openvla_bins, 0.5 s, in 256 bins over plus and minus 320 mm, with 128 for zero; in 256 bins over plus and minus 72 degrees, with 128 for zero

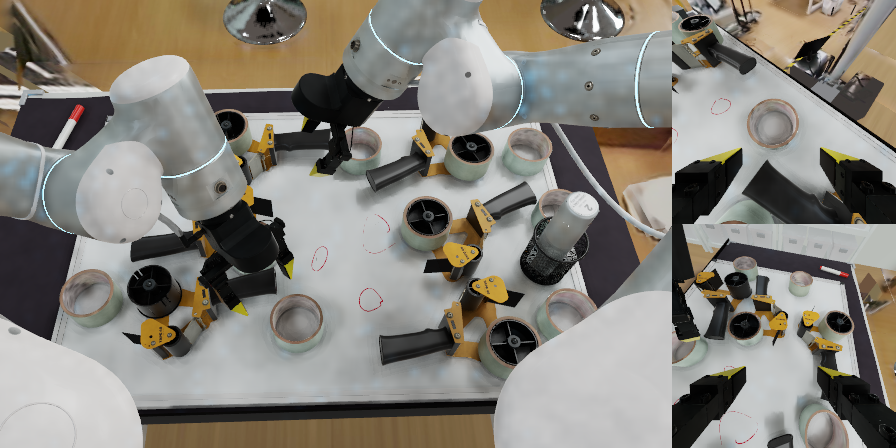R -43 -120 909, -47 47 75, -17 -88 45, 86. L -108 103 858, 28 73 63, -71 60 -37, 86. Camera 894, 0 -51 -86

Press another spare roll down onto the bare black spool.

128 128 128 128 128 128 255 79 115 121 144 129 146 255
